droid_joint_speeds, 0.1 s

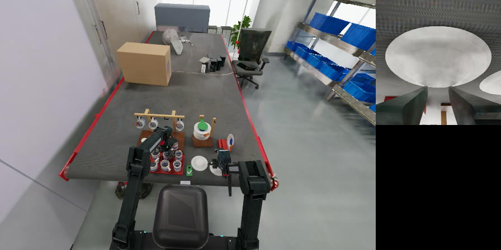R joints 7 118 58 10 2 2, 464 -198 19, 61 5 -79, -10 100 0, 30. L joints -14 141 118 -62 0 30, 481 157 48, 5 -5 -100, 66 75 0, 56. Camera -72 11 930, 69 1 -72, 6 -100 3

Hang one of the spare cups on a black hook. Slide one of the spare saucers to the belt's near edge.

[-0.01, -0.31, -0.54, 0.24, -0.03, 0.01, 0.66, -0.01, -0.20, 0.02, -0.16, -0.03, -0.01, 0.54]
